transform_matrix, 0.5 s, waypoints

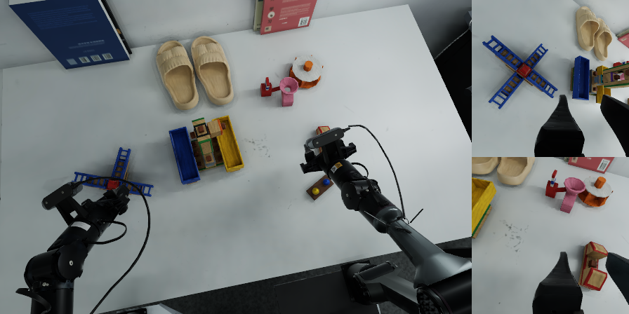R 356 -258 112, 75 4 -66, 18 -97 15, 51. L 297 248 217, 63 -23 -74, 19 -88 44, 47. Camera 118 13 930, 29 -6 -96, -19 -98 0
right matrix: 0.633 0.179 0.753 0.356 0.230 -0.973 0.038 -0.258 0.739 0.149 -0.657 0.112; gripper: 0.051
left matrix: 0.752 0.188 0.631 0.297 0.416 -0.879 -0.233 0.248 0.511 0.438 -0.740 0.217; gripper: 0.047

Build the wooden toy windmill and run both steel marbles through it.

right matrix: 0.706 -0.127 0.697 0.334 -0.086 -0.992 -0.094 -0.307 0.703 0.006 -0.711 0.074; gripper: 0.052
left matrix: 0.753 0.187 0.631 0.297 0.415 -0.879 -0.235 0.248 0.510 0.438 -0.740 0.217
